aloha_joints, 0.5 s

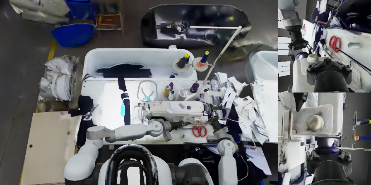R joints -104 53 51 96 -53 20 3, 422 -482 155, 95 10 -30, 30 1 95, 76. L joints 34 -84 55 -78 49 6 16, 333 -356 93, 22 -86 -47, -20 43 -88, 0. Camera 7 -23 1416, 39 1 -92, 0 -100 -1
[0.592, -1.467, 0.969, -1.367, 0.860, 0.100, 0.287, 0.00, -1.823, 0.929, 0.889, 1.673, -0.921, 0.344, 0.059, 0.75]

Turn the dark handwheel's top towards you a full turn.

[0.590, -1.466, 0.973, -1.367, 0.856, 0.103, 0.285, 0.00, -1.662, 1.040, 0.771, 1.351, -1.177, 0.405, 0.667, 0.70]
